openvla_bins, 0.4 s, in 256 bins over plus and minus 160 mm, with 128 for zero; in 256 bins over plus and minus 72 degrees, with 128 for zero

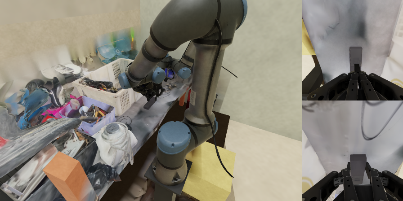R 14 -13 1079, -21 96 21, 88 28 -39, 38. L -17 -9 1014, 9 70 71, -88 -28 39, 0. Camera 627, 1 -82 -57

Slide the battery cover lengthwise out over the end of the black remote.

128 129 129 128 128 128 0 129 135 134 128 128 128 0
